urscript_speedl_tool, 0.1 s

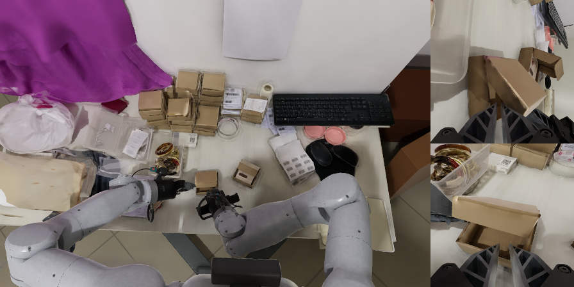R -6 1148 294, -26 67 70, 94 0 35, 9. L -63 1139 302, 80 54 24, 56 -83 2, 4. Camera 1190, 1 93 38, 100 -1 0

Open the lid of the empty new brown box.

speedl(in_tool([0.001, 0.006, 0.014, 0.00, 0.00, 0.00]), a=5) # right
rq_move(227) # right
speedl(in_tool([0.027, 0.056, -0.002, 0.11, 0.11, 0.02]), a=5) # left
rq_move(245) # left
